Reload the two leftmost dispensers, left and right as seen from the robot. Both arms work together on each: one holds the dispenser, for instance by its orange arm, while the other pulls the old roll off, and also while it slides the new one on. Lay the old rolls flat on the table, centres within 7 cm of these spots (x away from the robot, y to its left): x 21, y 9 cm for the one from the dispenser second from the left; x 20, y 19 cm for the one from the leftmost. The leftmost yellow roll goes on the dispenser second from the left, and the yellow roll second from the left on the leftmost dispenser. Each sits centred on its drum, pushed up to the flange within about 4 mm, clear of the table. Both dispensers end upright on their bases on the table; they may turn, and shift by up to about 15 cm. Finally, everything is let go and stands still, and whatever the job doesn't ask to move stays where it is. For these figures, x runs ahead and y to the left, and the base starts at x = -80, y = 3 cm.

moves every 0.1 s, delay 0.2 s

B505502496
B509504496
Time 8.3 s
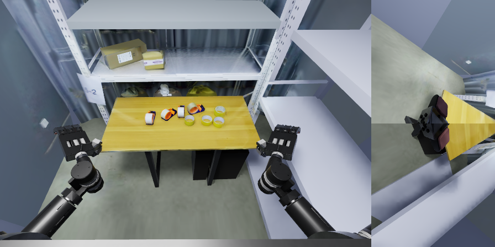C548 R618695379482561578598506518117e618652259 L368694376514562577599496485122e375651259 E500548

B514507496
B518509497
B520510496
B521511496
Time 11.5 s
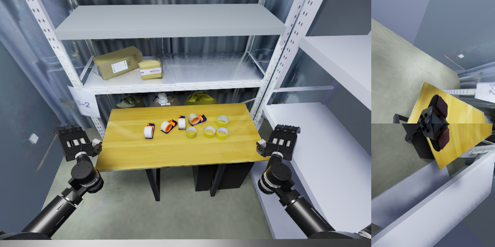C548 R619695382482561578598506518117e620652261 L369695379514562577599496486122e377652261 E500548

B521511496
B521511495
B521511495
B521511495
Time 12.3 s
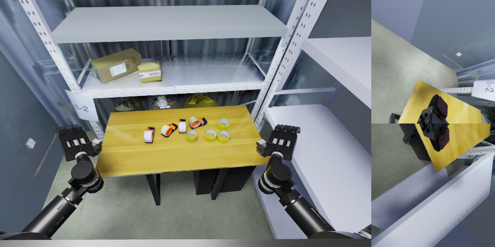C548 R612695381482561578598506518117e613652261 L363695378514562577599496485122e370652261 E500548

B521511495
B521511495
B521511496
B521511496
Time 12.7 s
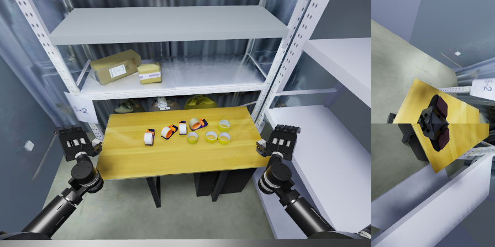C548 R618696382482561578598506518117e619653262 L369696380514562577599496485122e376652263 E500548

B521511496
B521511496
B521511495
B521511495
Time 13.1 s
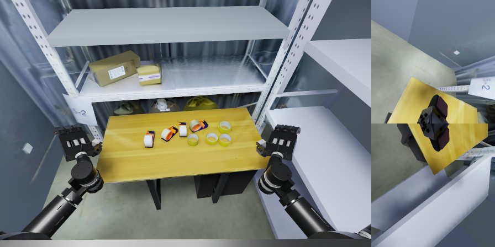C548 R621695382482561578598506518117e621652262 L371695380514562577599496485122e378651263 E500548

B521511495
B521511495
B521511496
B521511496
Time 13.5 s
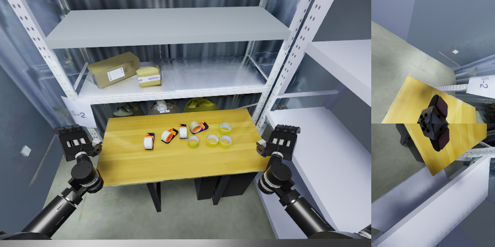C548 R616700378483561578598506517117e616657258 L366700377514562577599496485122e373656260 E500548

B521511496
B521511496
B521511496
B521511495
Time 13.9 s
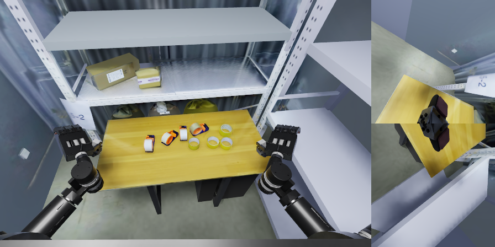C548 R619696379482561578598506518117e620653258 L369696375513562577599496486122e377652258 E500548

B521511496
B521511495
B521511495
B521511495
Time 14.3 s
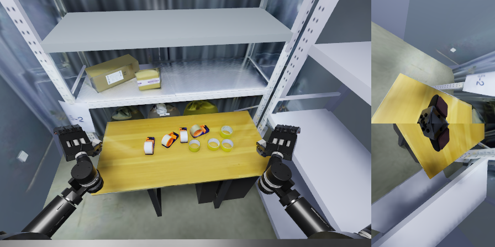C548 R618694380482561578598506518117e619651259 L369694378514562577599496485122e376651260 E500548

B521511496
B521511496
B521511496
B521511496
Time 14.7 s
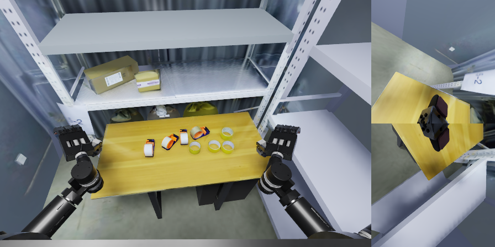C547 R621693382481561577598506519117e624650262 L372693377513562577599496486122e381649260 E500548

B521511495
B521511495
B521511496
B521511496
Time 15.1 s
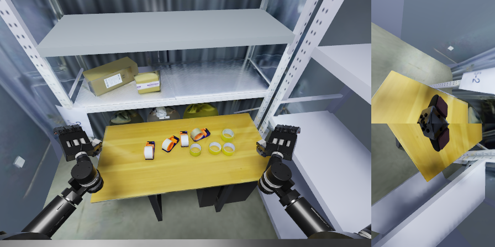C549 R618696378483561578598506517117e619653258 L369696377514562577599496485122e376653260 E500548

B521511496
B521511496
B521511495
B521511495
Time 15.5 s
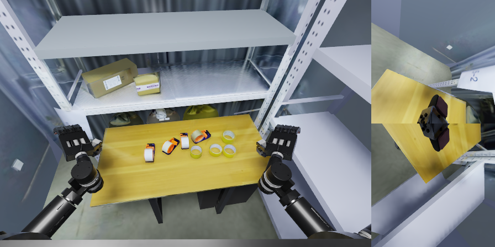C548 R616695381482561578598506518117e617652261 L366695378514562577599496485122e374652261 E500548

B521511495
B521511495
B521511496
B521511496
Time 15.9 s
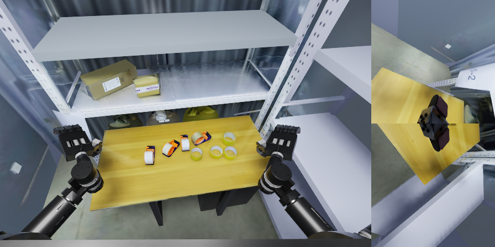C548 R619697381482561577598506518117e620654261 L369697377513562577599496486122e377653260 E500548

B521511496
B521511496
B521512495
B521512495
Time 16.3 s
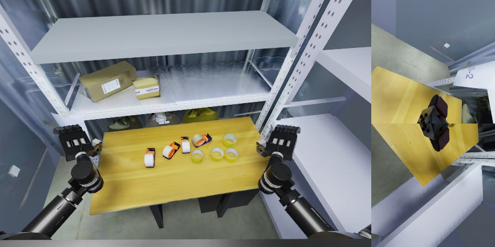C548 R618694379483561578598506517117e618651259 L369694378514562577599496485122e375650261 E500548

B521512496
B521511496
B521511496
B521511495
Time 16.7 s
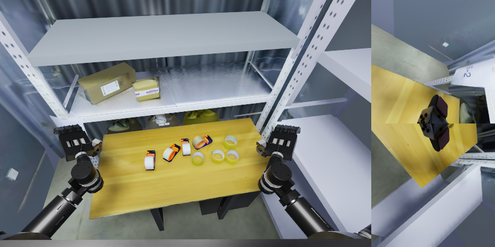C548 R619696380483561578598506517117e619653260 L370696379514562577599496485122e376652261 E500548

B520511495
B520511496
B520511496
B521511496
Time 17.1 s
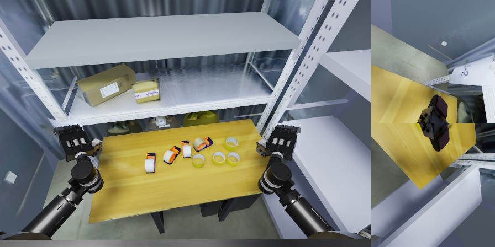C548 R616699375482561578598506518117e617656255 L366699372513562577599496486122e374656255 E500548

B521511496
B521511496
B521511495
B521511495
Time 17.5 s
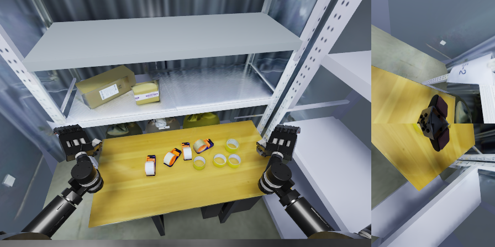C548 R619696379482561578598506518117e620653259 L369696376514562577599496485122e377652259 E500548

B521511495
B521512496
B521512496
B521512496
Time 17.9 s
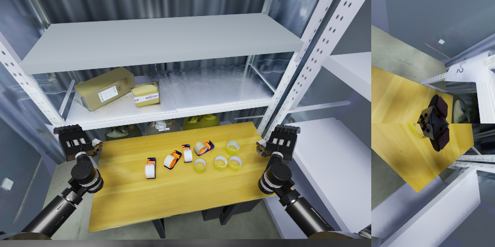C549 R622696379481561577598506519117e623653259 L372696374513562577599496486122e380653257 E500548

B521511495
B521511495
B521511496
B521511496
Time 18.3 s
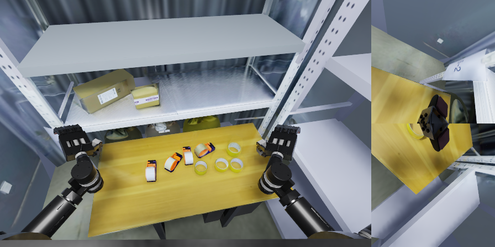C549 R619697379482561578598506518117e620654258 L370697376514562577599496485122e377654258 E500548

B521511496
B520511496
B516509496
B511507497
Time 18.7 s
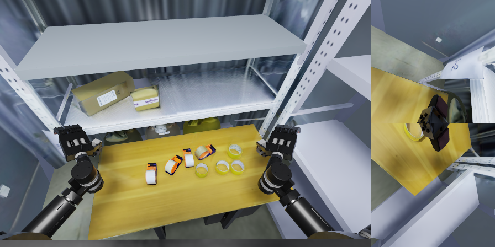C549 R618696376482561578598506517117e618653256 L369696375514562577599496485122e375652257 E500548

B507505498
B504504499
hold
hold
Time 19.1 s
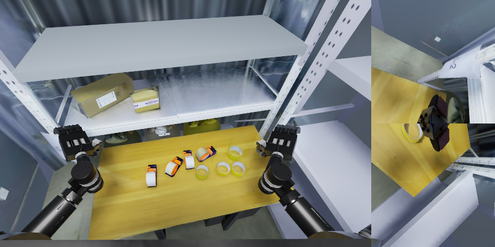C548 R621696381482561577598506518117e622653260 L371696376513562577599496486122e379652259 E500548

hold
Le488496508
Le477492517
L499498501e474489521
Le474487524
L496500499e473484528
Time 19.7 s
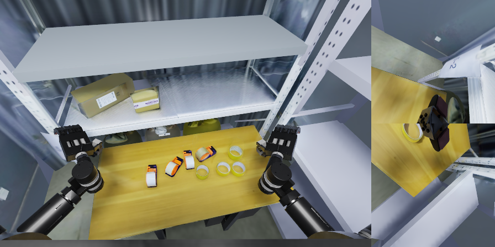C548 R621696381482561577598506518117e622653260 L372696376513562577599496486122e374651263 E500548

L494501498e473480531
L494502497e474478534
L493502497e476475536
L491502496e479478531
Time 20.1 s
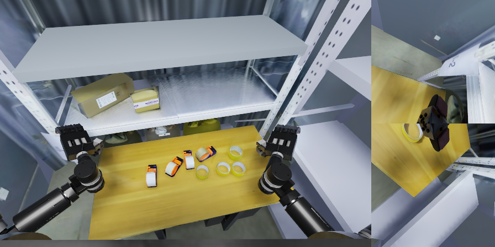C548 R621696381482561577598506518117e622653260 L374696377515561578599496485122e366646272 E500548

L490502496e484487521
L491502496e487493515
L494502497e488497514
L496503498e491499511
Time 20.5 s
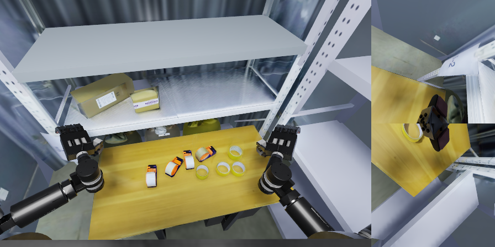C548 R621696381482561577598506518117e622653260 L373695377514562577599496485122e362642278 E500548

L497501498e492500508
Re502511499 L498499499e492503507
Le494504505
R500498500 Le494503504
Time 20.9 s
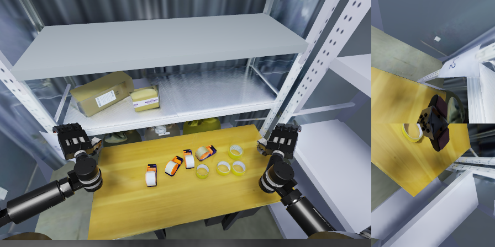C549 R616698374483561578598506517117e617658254 L367698373514562577599496485122e354644277 E500548

R500497500e502511500 L500498499e493505505
Le495505503
R500497500 L500498499e495504504
R500497500e502511500 L500497500e493505504
